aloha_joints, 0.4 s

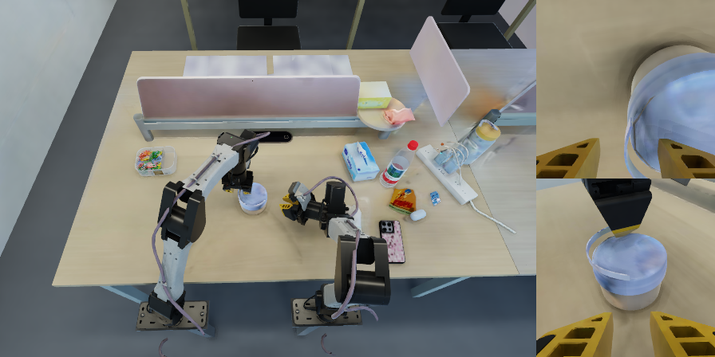R joints -5 85 32 8 -59 -40, 317 -114 116, 44 83 -36, 88 -48 -2, 22. L joints -27 127 114 -78 0 -19, 380 39 94, -2 3 -100, -14 -99 -2, 36. Camera -116 -40 979, 52 -2 -85, -2 -100 1
[-0.469, 2.225, 1.987, -1.366, -0.005, -0.331, 0.39, -0.093, 1.479, 0.557, 0.134, -1.032, -0.693, 0.23]

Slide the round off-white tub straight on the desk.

[-0.472, 2.224, 2.000, -1.391, -0.011, -0.333, 0.40, -0.093, 1.480, 0.557, 0.134, -1.032, -0.693, 0.23]
